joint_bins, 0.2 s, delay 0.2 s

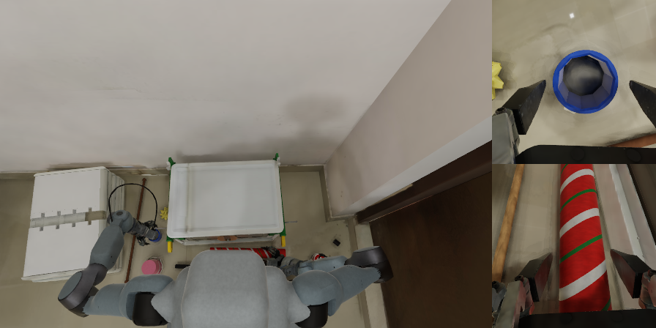R joints -35 36 -86 85 0 11 24, 171 -133 31, 32 67 -68, 91 -1 42, 66. L joints 65 -33 -2 -72 31 -24 56, 260 449 40, -8 -20 -98, -94 34 0, 87. Camera 65 -25 1568, 37 -1 -93, 0 -100 2

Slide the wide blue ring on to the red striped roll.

128 129 128 127 129 129 127 68 127 127 129 129 128 128 129 120
